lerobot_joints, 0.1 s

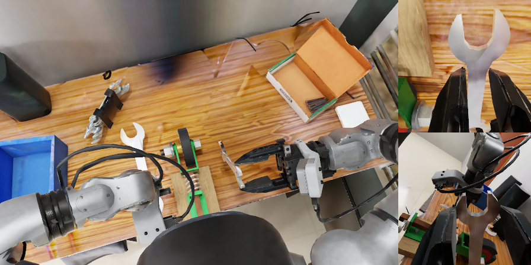R joints -78 -85 122 -3 17 -80 -9, 164 -81 180, 3 100 -5, 85 0 53, 39. L joints -89 63 -96 -36 24 -4 -68, 206 89 42, 14 0 -99, 0 100 0, 21. Camera 87 15 698, 30 -8 -95, -27 -96 0
{"right_j1.pos": -78.5, "right_j2.pos": -85.2, "right_j3.pos": 121.6, "right_j4.pos": -2.9, "right_j5.pos": 16.6, "right_j6.pos": -79.7, "right_j7.pos": -8.6, "right_grip.pos": 49, "left_j1.pos": -89.3, "left_j2.pos": 63.3, "left_j3.pos": -95.8, "left_j4.pos": -35.6, "left_j5.pos": 24.2, "left_j6.pos": -4.3, "left_j7.pos": -67.7, "left_grip.pos": 26}

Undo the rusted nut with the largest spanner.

{"right_j1.pos": -78.5, "right_j2.pos": -85.2, "right_j3.pos": 121.6, "right_j4.pos": -2.9, "right_j5.pos": 16.6, "right_j6.pos": -79.7, "right_j7.pos": -8.6, "right_grip.pos": 0, "left_j1.pos": -91.0, "left_j2.pos": 65.8, "left_j3.pos": -93.6, "left_j4.pos": -36.8, "left_j5.pos": 20.3, "left_j6.pos": -6.5, "left_j7.pos": -67.6, "left_grip.pos": 0}
